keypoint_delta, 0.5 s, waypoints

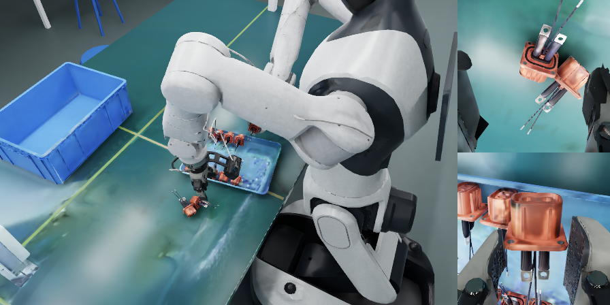R 98 892 924, -23 96 14, 93 26 -27, 40. L -73 874 629, 16 99 4, -14 6 -99, 68. Camera 980, 0 75 66, 100 0 0

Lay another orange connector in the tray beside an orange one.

R502501488514505495485497503 L486499507486494483530503461
